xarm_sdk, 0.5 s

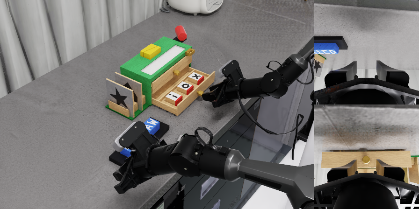R 308 -123 46, 86 5 -50, -5 100 1, 39. L 256 325 117, 74 6 -67, -8 100 0, 40. Camera -188 752 806, 49 -60 -63, -78 -63 0
right.set_servo_cartesian([307.6, -123.0, 46.3, 178.9, 59.8, -178.2])
right.set_gripper_position(372)
left.set_servo_cartesian([255.8, 324.8, 116.5, -179.9, 48.3, -175.4])
left.set_gripper_position(381)

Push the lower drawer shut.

right.set_servo_cartesian([330.2, -123.8, 36.1, 179.2, 60.4, -178.5])
right.set_gripper_position(361)
left.set_servo_cartesian([255.8, 324.7, 116.6, -179.9, 48.4, -175.5])
left.set_gripper_position(389)
